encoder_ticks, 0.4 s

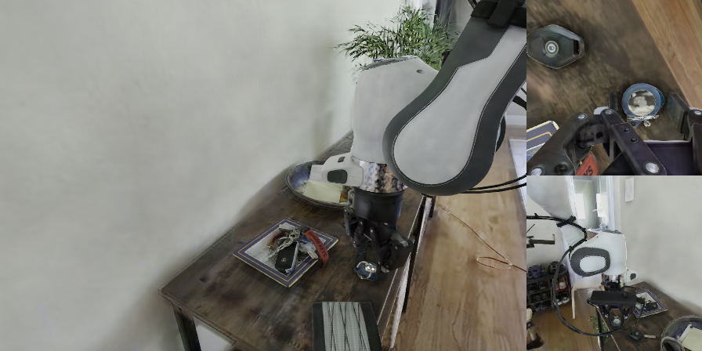R joints 13 20 -12 -140 10 160 -64, 476 -4 18, 0 -1 -100, -83 56 0, 51. Camera 384 430 395, 54 -74 -41, -83 -56 -8
2195,2271,1912,450,2157,3870,1321,51

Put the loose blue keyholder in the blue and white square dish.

2194,2272,1913,451,2157,3870,1320,0
